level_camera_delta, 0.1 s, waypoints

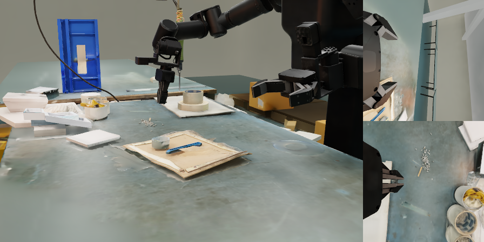R -81 277 1463, -14 99 -5, -39 -1 92, 11. L 182 145 779, -83 25 -49, -51 -1 86, 107. Camera 346, 0 24 97, 100 0 0

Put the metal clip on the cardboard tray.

R511499450499505501489 L500500500499502501500
